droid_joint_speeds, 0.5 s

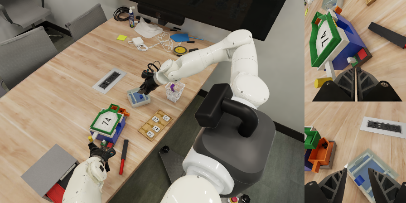R joints 11 -17 -35 -112 100 19 -23, 485 -252 152, 65 20 -74, 30 -96 0, 32. L joints 0 -26 35 -107 -11 1 -12, 439 127 103, 43 -57 -71, -74 22 -63, 2. Camera 31 322 956, 34 -52 -78, -83 -56 1

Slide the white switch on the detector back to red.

[-0.11, -0.23, 0.10, -0.18, 0.26, -0.10, -0.43, 0.71, -0.01, -0.15, -0.02, 0.09, 0.26, 0.04, -0.06, 0.99]
